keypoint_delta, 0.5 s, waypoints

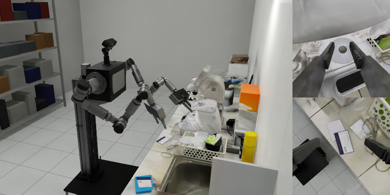R 101 755 1546, 36 91 22, 51 1 -86, 83. L 326 707 1677, 63 59 -50, -62 0 -79, 29. Base. Head 0 33. Camera 877, 0 34 94, 100 0 0

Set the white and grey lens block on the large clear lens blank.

R500500500498500504502500496 L444474542498498495504498502 B500500500 E500500
